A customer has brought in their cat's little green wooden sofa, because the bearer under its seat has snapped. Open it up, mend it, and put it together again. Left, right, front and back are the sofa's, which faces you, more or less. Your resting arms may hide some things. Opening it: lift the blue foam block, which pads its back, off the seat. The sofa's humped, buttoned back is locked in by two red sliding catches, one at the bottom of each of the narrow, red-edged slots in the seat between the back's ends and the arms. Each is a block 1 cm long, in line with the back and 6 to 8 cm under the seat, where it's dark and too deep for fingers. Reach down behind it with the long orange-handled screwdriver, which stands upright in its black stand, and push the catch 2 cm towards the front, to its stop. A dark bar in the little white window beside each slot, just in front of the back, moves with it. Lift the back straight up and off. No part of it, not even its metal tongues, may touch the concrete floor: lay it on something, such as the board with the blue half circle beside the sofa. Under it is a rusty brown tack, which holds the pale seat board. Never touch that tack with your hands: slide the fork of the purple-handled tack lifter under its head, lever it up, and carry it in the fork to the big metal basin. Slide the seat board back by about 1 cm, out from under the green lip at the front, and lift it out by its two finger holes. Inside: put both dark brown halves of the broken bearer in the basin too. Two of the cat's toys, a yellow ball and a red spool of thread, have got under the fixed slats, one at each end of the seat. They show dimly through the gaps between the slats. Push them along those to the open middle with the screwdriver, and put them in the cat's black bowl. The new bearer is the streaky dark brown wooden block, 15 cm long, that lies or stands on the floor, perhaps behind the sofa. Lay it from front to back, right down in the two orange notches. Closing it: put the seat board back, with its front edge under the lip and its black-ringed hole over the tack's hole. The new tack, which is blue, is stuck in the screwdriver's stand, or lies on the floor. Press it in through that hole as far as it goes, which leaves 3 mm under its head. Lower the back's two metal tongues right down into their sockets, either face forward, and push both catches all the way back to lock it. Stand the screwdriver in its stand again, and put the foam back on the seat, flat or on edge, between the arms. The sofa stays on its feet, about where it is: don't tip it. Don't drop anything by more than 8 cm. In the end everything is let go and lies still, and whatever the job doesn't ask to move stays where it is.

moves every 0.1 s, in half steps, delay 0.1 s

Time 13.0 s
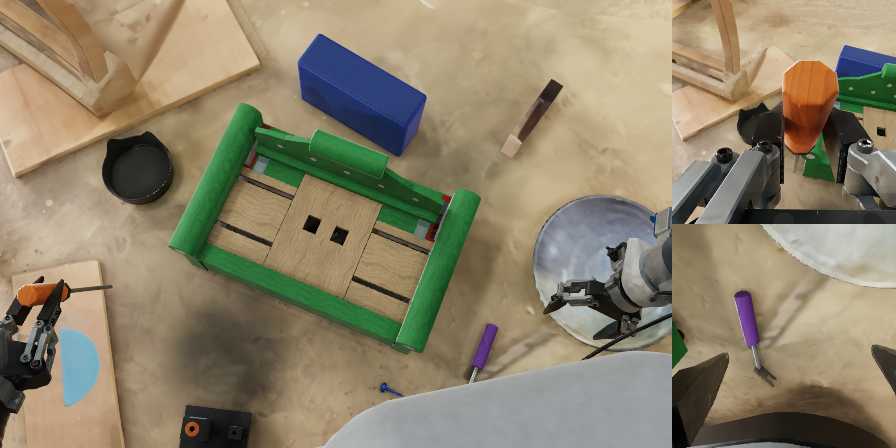C574 R587775286467592478589523460092e649632263 L416690290516545588599498483022e431641139

L492498629506444475490
L506526629501448472490
L536534632495456471490e438650682
L557528638492462474490e450638719
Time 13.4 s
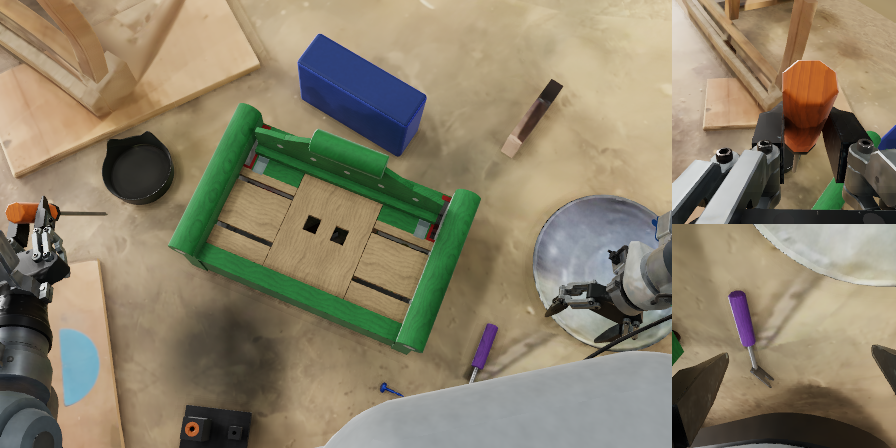C574 R588776285467592478588522459092e649633263 L409693317480545587593479532022e425674163

L583518632487472480490e483624739
L604506629487482483490e522604747
L613496619488492490490
L610500606485496493490
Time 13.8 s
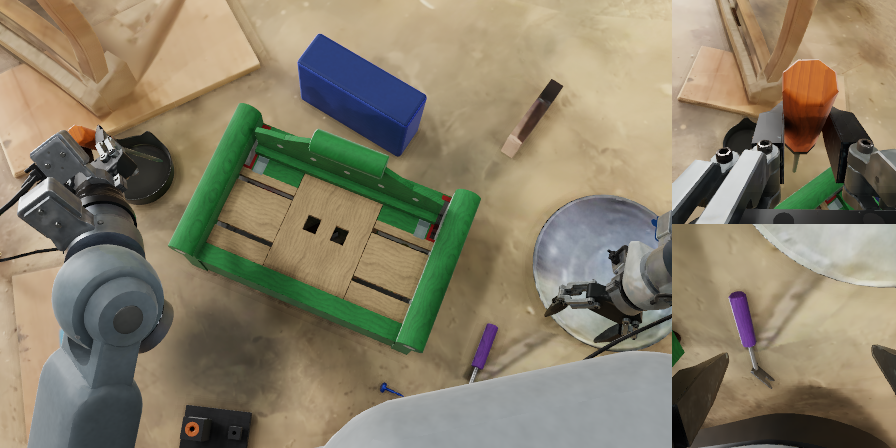C574 R588776285467592478588522459092e649633263 L423698341469557576580473553022e423696206

L609512598486500502490e542508668
L607522596486502508490e527488647
L605540585485504516490
L608546580484508522490
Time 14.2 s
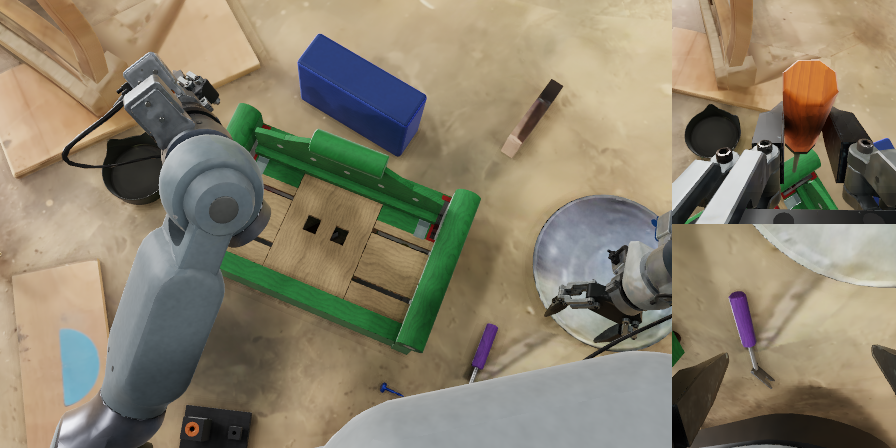C574 R588776285467592478588522459092e649633263 L445701360467563570580480556022e434700239

L596564567484508522490
L585576557486508520490
L541586533491504515490e484482536
L514590513495504505490e461486512
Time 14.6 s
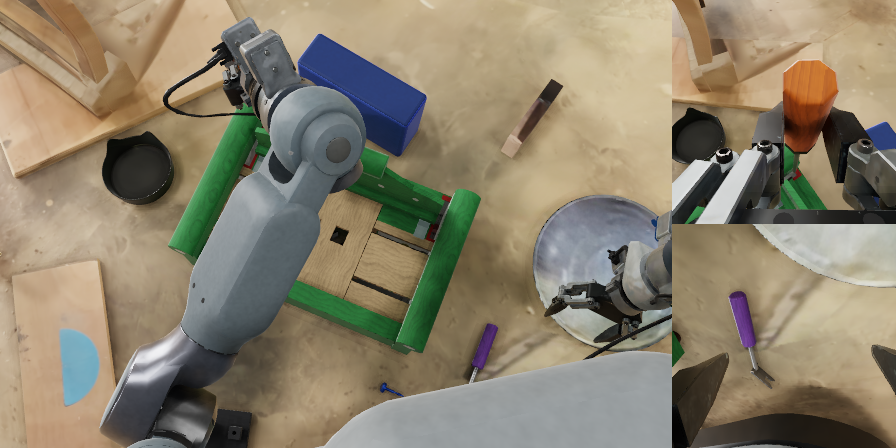C574 R588776285467592478588522459092e649633263 L463713373461564566585497553022e448700252

L484572499497500506490
L490556496
L497532495
L495514495e488498498
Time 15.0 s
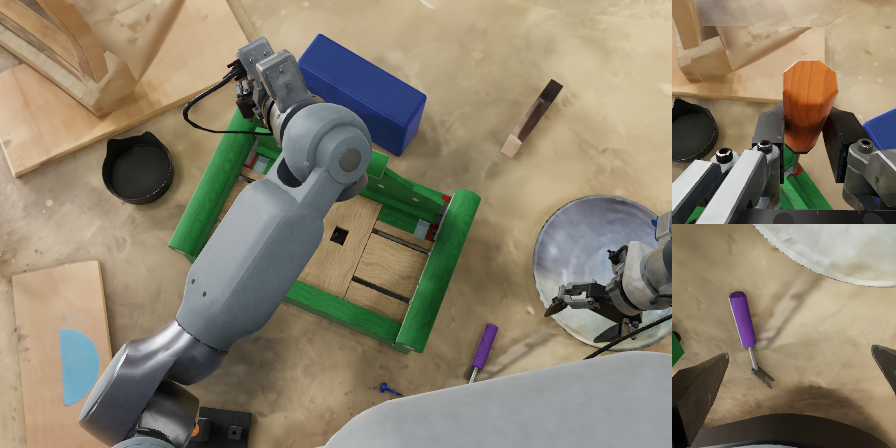C574 R588776285467592478588522459092e649633263 L463726374460564565585499553022e443698253

Le489496502
hold
hold
hold
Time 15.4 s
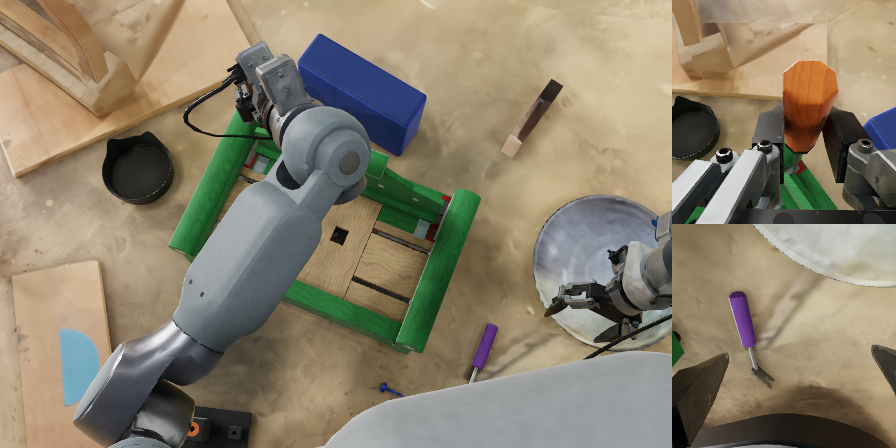C574 R588776285467592478588522459092e649633263 L463727373460565565585500553022e442698253

hold
L493506503
L489512506
L491518505
L496520501
L500522500
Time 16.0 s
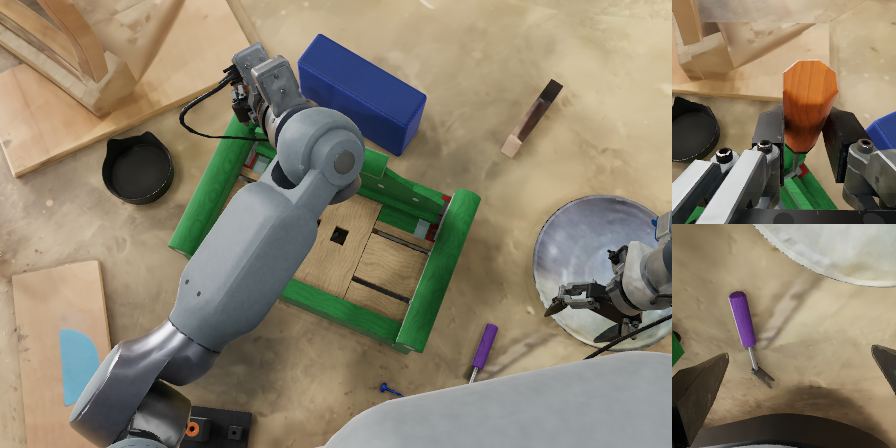C574 R588776285467592478588522459092e649633263 L461729374460564565585499553022e441698252

L500526498e488496500
L501526496e488496500
L500520500
L500510502
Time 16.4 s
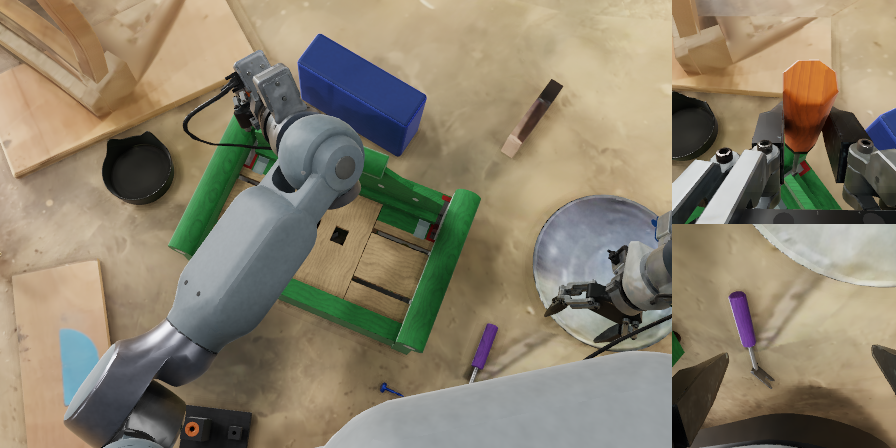C574 R588776285467592478588522459092e649633263 L461734374460564565585499553022e439697252

L498504500
hold
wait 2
L502522500
L502540500
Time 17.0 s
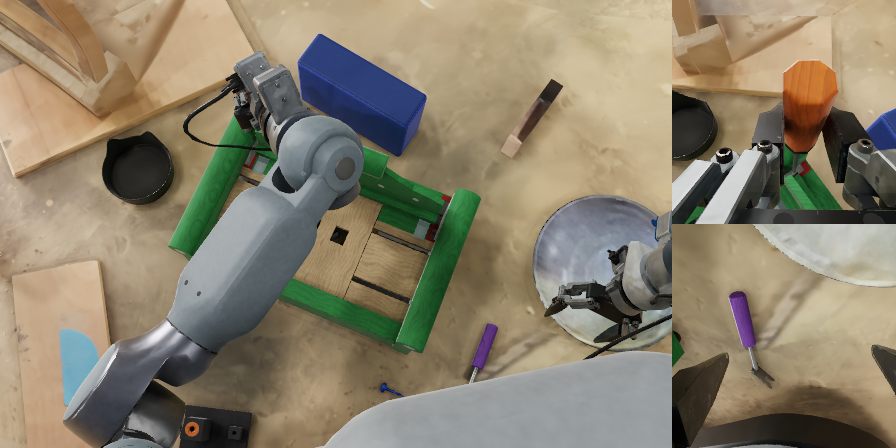C574 R588776285467592478588522459092e649633263 L461735374460564565585499553022e439698252

L501562494
L501570494
L501562494
L503548496
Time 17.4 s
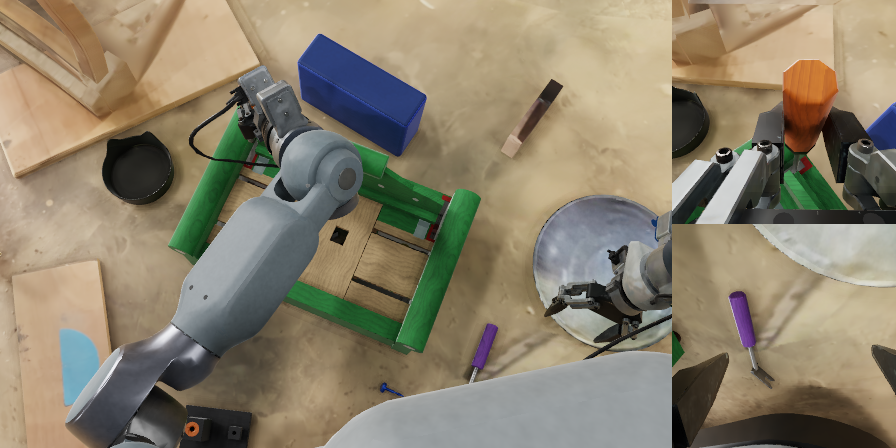C574 R588776285467592478588522459092e649633263 L461745374460564566585499553022e440698251

L500524490
L495510481
L492502476
L492500476e476498486
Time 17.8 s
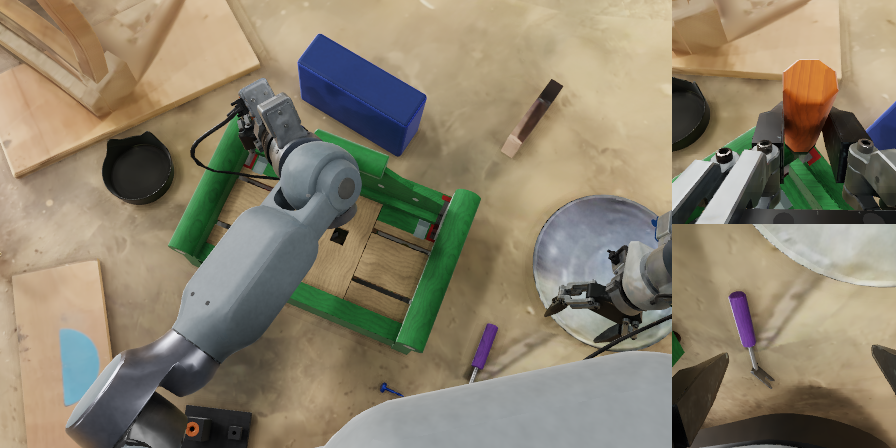C574 R588776285467592478588522459092e649633263 L460750372460564565585500553022e439699249

L492500474e476498484
L492500474
L494502475
L494504477
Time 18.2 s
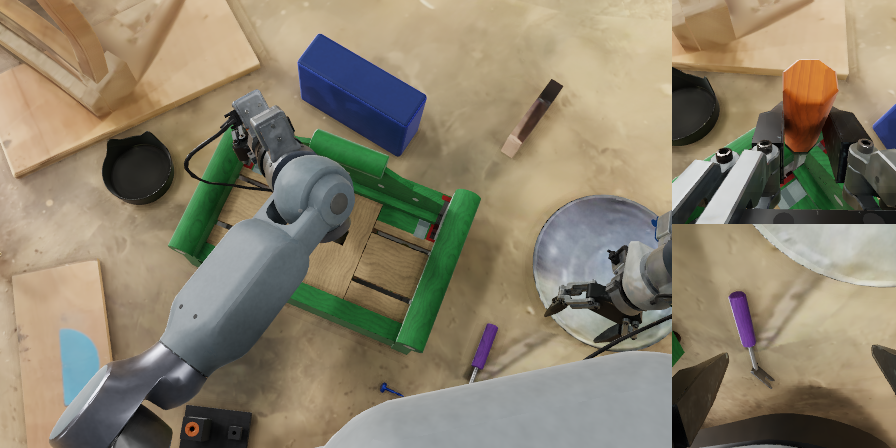C574 R588776285467592478588522459092e649633263 L458749368460564565585499553022e435699246

L496504485
L499502492
L502488502
L505472509
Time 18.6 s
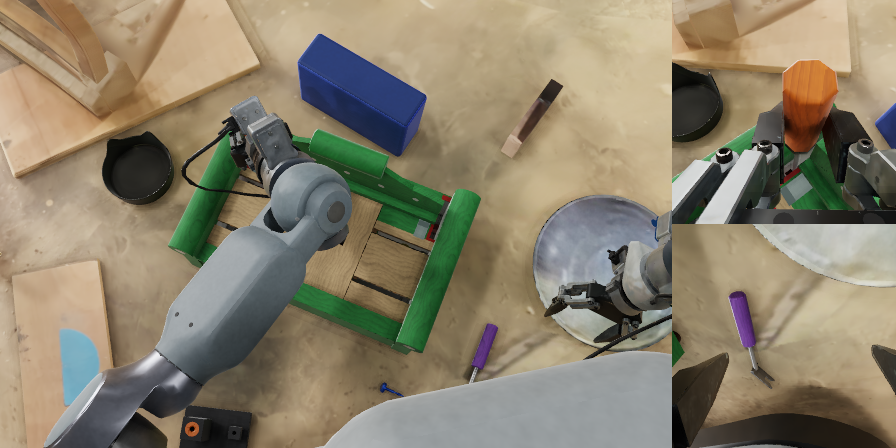C574 R588776285467592478588522459092e649633263 L458749366460564565585499553022e434699245

L512440526
L521416542
L521398544
L517396533
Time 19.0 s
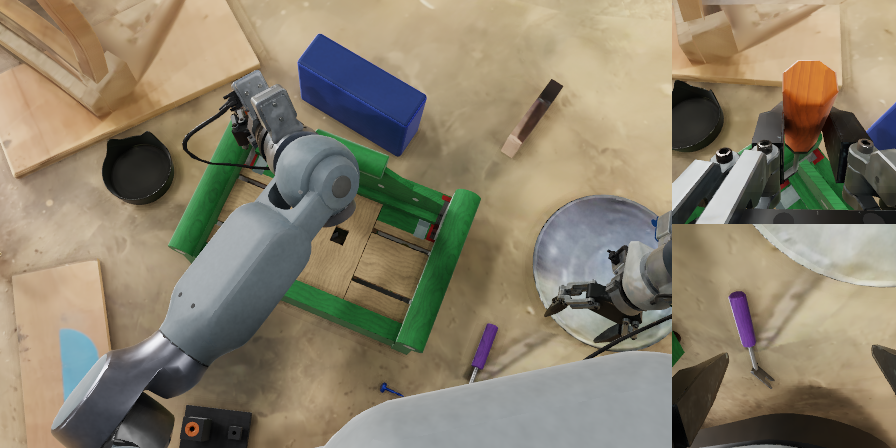C574 R588776285467592478588522459092e649633263 L460737371459565564585501553022e436698250

L555428520502518498490e515496519
L596458510502534498490e503498507
L602490483500554500490
L595496470500570500490
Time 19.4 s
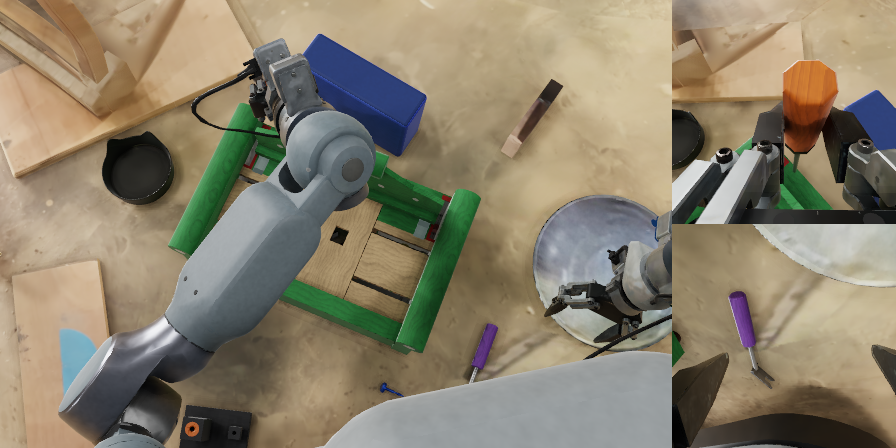C574 R588776285467592478588522459092e649633263 L473725374472565571593500537022e436695254

L578498461500570502490
L588494460500572500490e386432501
L588492462502572500490e389414519
L577490467504572503490
